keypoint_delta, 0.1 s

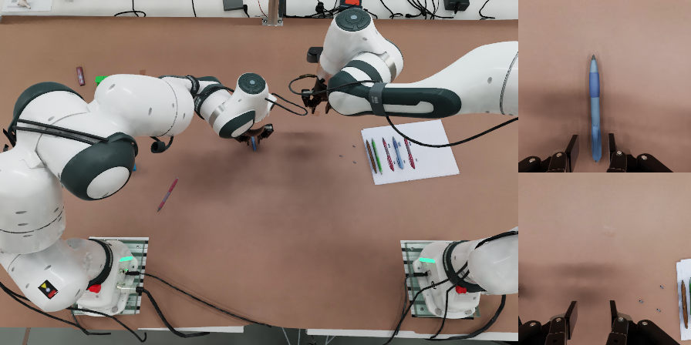R 192 845 489, 0 100 0, 100 0 -1, 40. L -17 1009 457, 0 100 1, 98 0 17, 36. Camera 1038, 0 95 32, 100 0 0

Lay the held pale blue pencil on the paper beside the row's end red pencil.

R500500500495500500504500500 L502507502506499498497500495
